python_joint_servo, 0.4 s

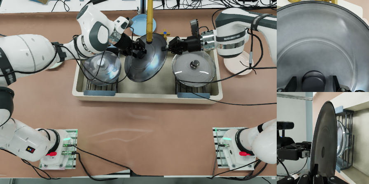R joints 34 -4 -5 -135 95 126 -39, 429 -89 326, 4 94 -34, -1 -34 -94, 4. L joints -26 6 -15 -119 -49 140 -3, 434 29 277, -2 -63 -78, -3 -77 63, 65. Camera -38 30 1035, 32 1 -95, 0 -100 -2
right.servo_j([0.599, -0.064, -0.091, -2.361, 1.657, 2.206, -0.676])
right.gripper.move(0.004)
left.servo_j([-0.455, 0.111, -0.265, -2.085, -0.863, 2.449, -0.055])
left.gripper.move(0.065)

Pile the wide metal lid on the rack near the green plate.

right.servo_j([0.599, -0.064, -0.091, -2.360, 1.656, 2.206, -0.675])
right.gripper.move(0.000)
left.servo_j([-0.455, 0.104, -0.265, -2.095, -0.864, 2.449, -0.055])
